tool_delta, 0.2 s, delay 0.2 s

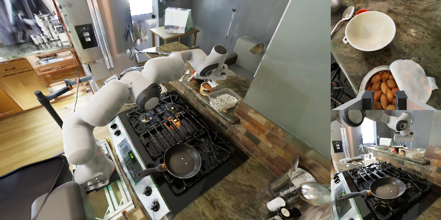R 293 590 877, 4 92 38, 100 0 -10, 24. Camera 872, 0 71 71, 100 0 0

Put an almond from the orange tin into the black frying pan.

R499499502501501500502
